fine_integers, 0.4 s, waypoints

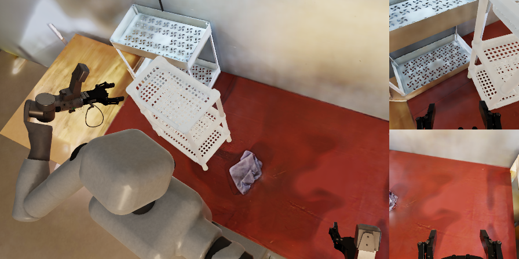R 254 -440 258, 74 31 -60, 38 -93 -2, 70. L 260 459 265, 78 -27 -57, -34 -94 -2, 70. Camera 0 -347 1240, 25 41 -88, 57 -80 -20
25404,-43985,25780,-26023,-4929,-12984,7020,25991,45852,26508,26172,-4722,13828,7020

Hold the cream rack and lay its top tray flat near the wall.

25404,-43985,25780,-26023,-4929,-12984,7020,26305,45261,25411,25514,-5172,14011,7020
